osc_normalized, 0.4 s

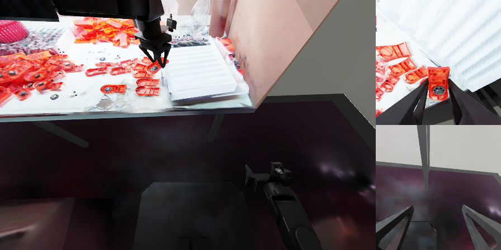R 326 -262 -167, 83 -7 -55, 1 -99 14, 99. L 646 131 72, -1 0 -100, -58 -81 1, 40. Base. Camera 220 23 353, 50 1 -87, 0 -100 -1

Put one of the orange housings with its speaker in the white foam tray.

[0.000, 0.000, 0.000, 0.000, 0.000, 0.000, -0.97, 0.002, -0.242, 0.009, 0.024, -0.004, 0.306, 0.61, 0.000, -0.002, -0.001]
